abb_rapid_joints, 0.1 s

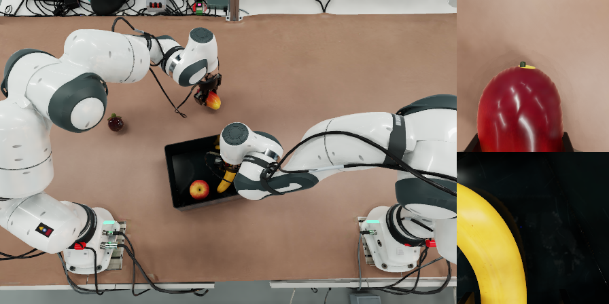R joints 76 28 -7 -119 5 147 81, 195 22 29, 0 -2 -100, -24 -97 2, 72. L joints -29 37 -10 -103 10 139 -96, 513 120 41, 1 0 -100, 78 -62 1, 64. Camera -95 51 1028, 35 -1 -94, -1 -100 1
T_ROB_R: MoveAbsJ [76.4,28.0,-6.9,-118.9,4.8,146.5,81.0], vmax, fine, tool0;
T_ROB_R: g_MoveTo 72.0;
T_ROB_L: MoveAbsJ [-29.4,36.5,-10.0,-102.7,9.9,139.1,-96.5], vmax, fine, tool0;
T_ROB_L: g_MoveTo 63.9;

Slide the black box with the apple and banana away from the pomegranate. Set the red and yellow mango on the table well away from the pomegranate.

T_ROB_R: MoveAbsJ [76.0,30.6,-6.3,-116.8,5.4,147.3,80.8], vmax, fine, tool0;
T_ROB_R: g_MoveTo 32.0;
T_ROB_L: MoveAbsJ [-29.7,38.2,-9.7,-101.9,10.1,140.1,-96.8], vmax, fine, tool0;
T_ROB_L: g_MoveTo 30.3;
